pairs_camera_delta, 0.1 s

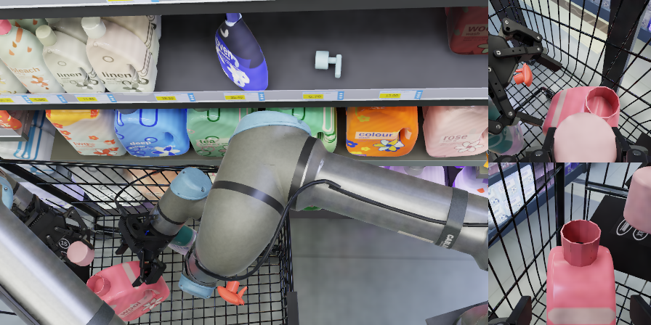R -275 252 1366, -57 67 47, -51 -74 44, 88. L -372 209 1327, 60 65 46, -68 72 -15, 50. Camera 860, -10 -39 -92

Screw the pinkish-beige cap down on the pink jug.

R: position x=-2 y=+2 z=+2 rotation rx=+0.0 ry=+0.1 rz=+0.0 | L: position x=+0 y=+0 z=+0 grip=-41
